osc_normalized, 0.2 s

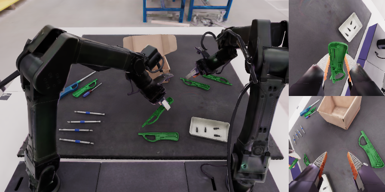R 436 -221 124, 20 61 -77, 63 -68 -37, 54. L 273 -81 111, -7 -59 -81, -84 -41 37, 33. Camera -220 -7 623, 73 0 -69, 0 -100 -1

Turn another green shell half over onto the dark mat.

[0.148, -0.091, -0.085, -0.168, -0.044, 0.127, -0.20, 0.001, -0.017, -0.080, 0.145, -0.103, -0.130, 1.00]
